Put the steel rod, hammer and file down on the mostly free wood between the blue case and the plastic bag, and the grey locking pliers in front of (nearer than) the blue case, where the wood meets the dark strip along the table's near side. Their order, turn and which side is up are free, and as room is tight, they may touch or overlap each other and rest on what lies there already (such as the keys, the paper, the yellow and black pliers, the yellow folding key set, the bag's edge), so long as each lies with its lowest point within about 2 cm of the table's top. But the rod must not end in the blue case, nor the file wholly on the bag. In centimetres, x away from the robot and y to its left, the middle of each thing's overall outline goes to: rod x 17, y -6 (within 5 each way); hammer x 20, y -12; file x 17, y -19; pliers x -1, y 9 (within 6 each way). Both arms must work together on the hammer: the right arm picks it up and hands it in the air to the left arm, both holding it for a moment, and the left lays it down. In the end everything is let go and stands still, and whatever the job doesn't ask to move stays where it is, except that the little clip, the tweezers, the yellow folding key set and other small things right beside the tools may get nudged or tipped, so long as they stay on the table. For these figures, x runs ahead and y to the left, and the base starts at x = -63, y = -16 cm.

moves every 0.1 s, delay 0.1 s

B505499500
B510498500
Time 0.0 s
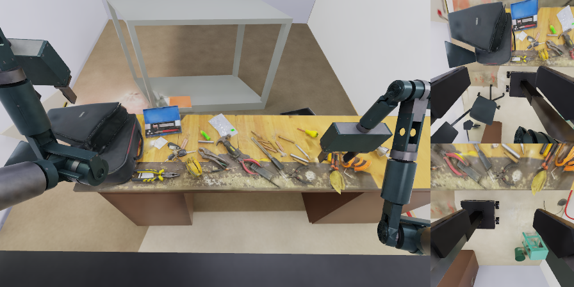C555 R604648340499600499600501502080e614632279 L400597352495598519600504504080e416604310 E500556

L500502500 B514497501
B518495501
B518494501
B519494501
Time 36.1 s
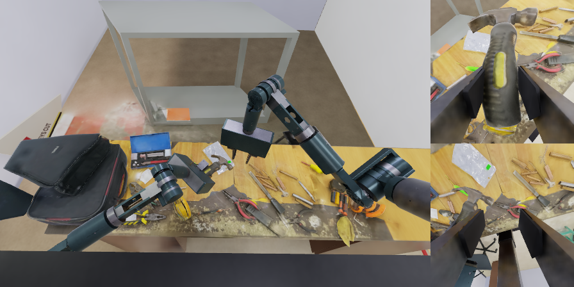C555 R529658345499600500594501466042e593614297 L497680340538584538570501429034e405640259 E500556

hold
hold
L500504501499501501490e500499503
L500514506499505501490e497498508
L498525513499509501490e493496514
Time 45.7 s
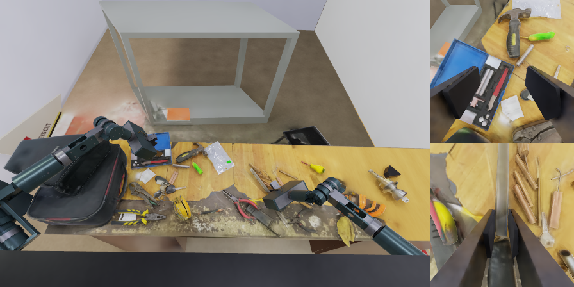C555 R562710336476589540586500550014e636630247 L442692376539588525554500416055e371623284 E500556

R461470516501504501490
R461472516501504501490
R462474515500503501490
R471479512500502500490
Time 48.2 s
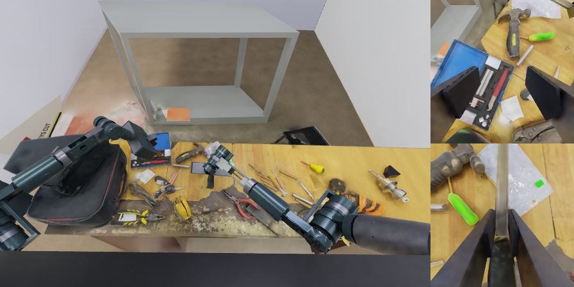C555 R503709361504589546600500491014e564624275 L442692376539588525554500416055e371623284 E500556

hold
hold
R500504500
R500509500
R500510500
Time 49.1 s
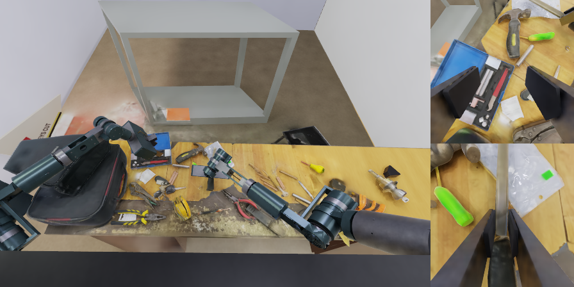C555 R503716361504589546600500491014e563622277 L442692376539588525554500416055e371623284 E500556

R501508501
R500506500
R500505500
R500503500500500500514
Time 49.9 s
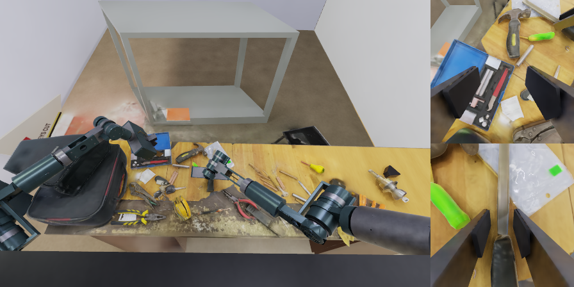C555 R502717362503588547600501492028e561620278 L442692376539588525554500416055e371623284 E500556

hold
R500492500
R500483500
R505475496
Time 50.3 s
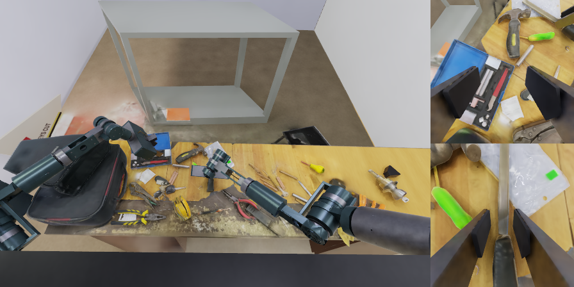C555 R502714362503588547600501491028e565622278 L442692376539588525554500416055e371623284 E500556

R510470492e528513498
R518468488e536514498
R524467486
R523472485
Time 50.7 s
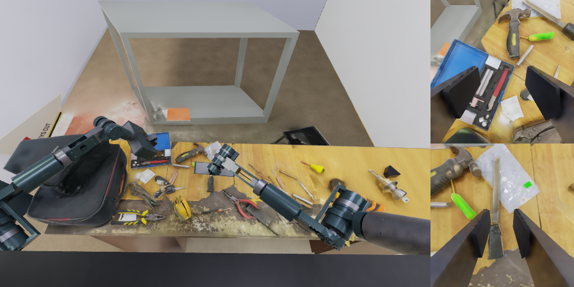C555 R509699357503588547600501491028e576627276 L442692376539588525554500416055e371623284 E500556

R520473486
R516479489
R512485492
R506492496
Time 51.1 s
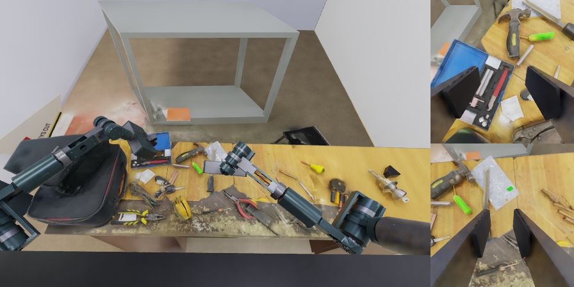C555 R516690352504588547600501491028e586630273 L442692376539588525554500416055e371623284 E500556

R502499499
hold
hold
hold
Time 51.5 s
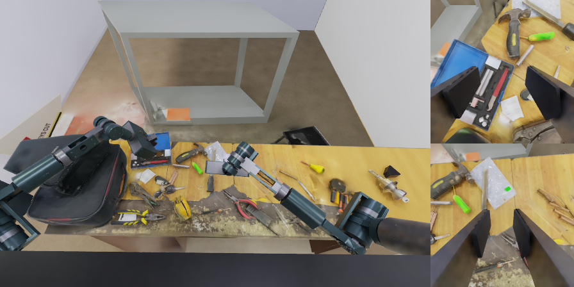C555 R516689352503588547600501491028e587631273 L442692376539588525554500416055e371623284 E500556

hold
hold
hold
hold
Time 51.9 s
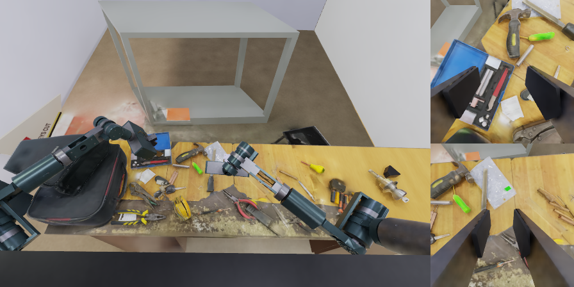C555 R517690352503588547600501491028e587631273 L442692376539588525554500416055e371623284 E500556

hold
hold
hold
hold
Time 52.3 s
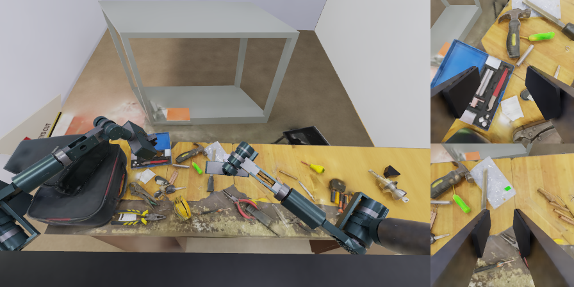C555 R517690352503588547600501491028e587631273 L442692376539588525554500416055e371623284 E500556

hold
hold
hold
hold
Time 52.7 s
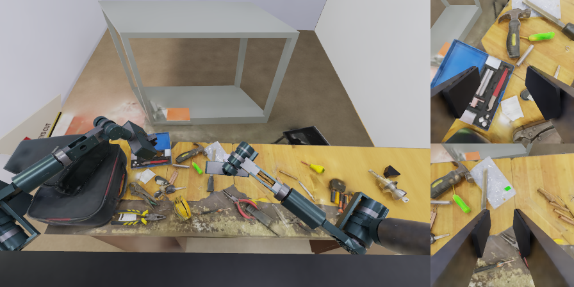C555 R517690352503588547600501491028e587631273 L442692376539588525554500416055e371623284 E500556

done
